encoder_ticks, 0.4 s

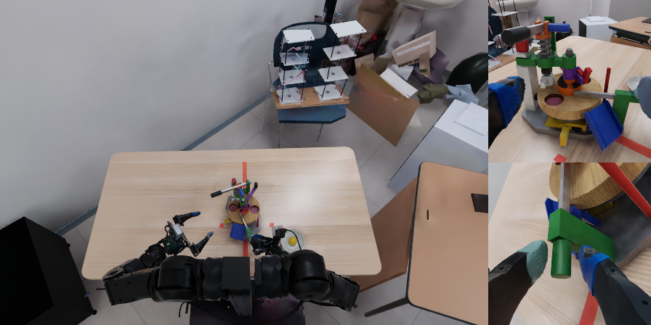R joints -7 39 -52 85 68 13 15, 213 -35 96, 65 67 -36, 29 -65 -70, 27. L joints -3 -62 54 78 -27 -22 -62, 235 139 204, 54 -84 6, -84 -54 -1, 83. Camera -131 -18 1224, 52 1 -86, -2 -100 -2
1970,2492,1453,3010,2818,2198,2223,27,2015,1345,2667,2937,1744,1799,1339,83

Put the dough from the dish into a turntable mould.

1922,2562,1461,3063,2822,2210,2255,28,2015,1345,2667,2937,1744,1799,1339,84
